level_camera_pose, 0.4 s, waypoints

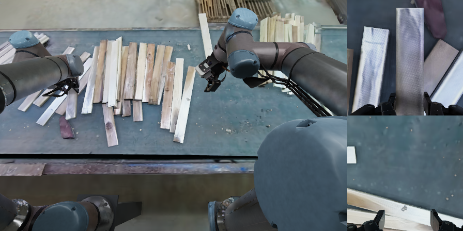R 133 623 453, -21 98 -1, 8 0 -100, 72. L -514 718 483, 0 100 0, -98 0 -19, 45. Camera 767, -1 90 43, 100 1 0
R533656363479598499508500400072 L371680371500600500402500481045

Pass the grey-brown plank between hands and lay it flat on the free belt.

L371671371500600500402500481005
